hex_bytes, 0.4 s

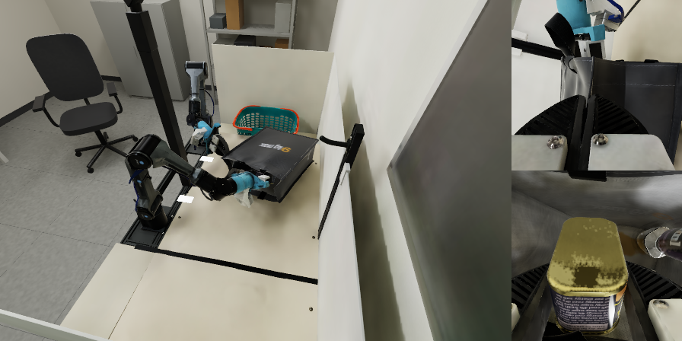R 32 688 675, 61 40 68, -79 28 55, 52. L -131 656 787, 65 20 -73, -34 94 -5, 0. Camera 839, 0 70 72, 100 0 0

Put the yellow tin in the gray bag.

8418167FA80180684FE097FB7FA7FB7FA8017F8FFF
